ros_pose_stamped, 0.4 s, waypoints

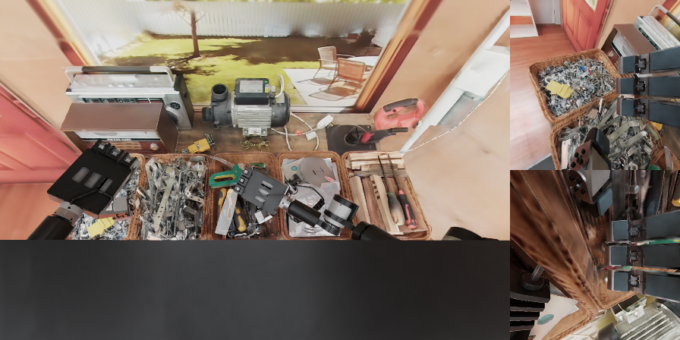R 379 -15 21, 40 -24 -88, -87 -40 -29, 17, tips -108 -70 127, -92 -90 121, -68 -108 122, -47 -128 116. L 281 348 255, -5 38 -92, 94 34 9, 41, tips -112 65 131, -107 111 130, -84 131 131, -61 150 124. Base. Head 0 63. Camera 42 0 864, 45 -1 -89, 0 -100 1
right_pose: {position: {x: 0.3792, y: -0.0147, z: 0.0210}, orientation: {x: -0.802, y: 0.547, z: -0.241, w: 0.016}}
right_gripper: {position: 0.0168}
right_thumb: {thumb_x: -0.1076, thumb_y: -0.0698, thumb_z: 0.1274}
right_index: {index_x: -0.0919, index_y: -0.0899, index_z: 0.1213}
right_middle: {middle_x: -0.0684, middle_y: -0.1082, middle_z: 0.1220}
right_ring: {ring_x: -0.0469, ring_y: -0.1278, ring_z: 0.1159}
left_pose: {position: {x: 0.2808, y: 0.3482, z: 0.2548}, orientation: {x: -0.558, y: -0.807, z: -0.146, w: 0.131}}
left_gripper: {position: 0.0410}
left_thumb: {thumb_x: -0.1117, thumb_y: 0.0653, thumb_z: 0.1311}
left_index: {index_x: -0.1070, index_y: 0.1107, index_z: 0.1305}
left_middle: {middle_x: -0.0840, middle_y: 0.1310, middle_z: 0.1311}
left_ring: {ring_x: -0.0611, ring_y: 0.1501, ring_z: 0.1240}
base: {forward: 0.0000, left: 0.0000, turn_left: 0.000}
head: {pan: 0.000, tilt: 1.100}

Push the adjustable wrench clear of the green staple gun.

right_pose: {position: {x: 0.3799, y: -0.0118, z: 0.0211}, orientation: {x: -0.801, y: 0.547, z: -0.243, w: 0.016}}
right_gripper: {position: 0.0158}
right_thumb: {thumb_x: -0.1066, thumb_y: -0.0697, thumb_z: 0.1276}
right_index: {index_x: -0.0924, index_y: -0.0905, index_z: 0.1216}
right_ring: {ring_x: -0.0473, ring_y: -0.1285, ring_z: 0.1163}
left_pose: {position: {x: 0.2807, y: 0.3483, z: 0.2547}, orientation: {x: -0.558, y: -0.807, z: -0.146, w: 0.131}}
left_gripper: {position: 0.0403}
left_thumb: {thumb_x: -0.1122, thumb_y: 0.0655, thumb_z: 0.1309}
left_index: {index_x: -0.1068, index_y: 0.1104, index_z: 0.1304}
left_ring: {ring_x: -0.0609, ring_y: 0.1498, ring_z: 0.1240}
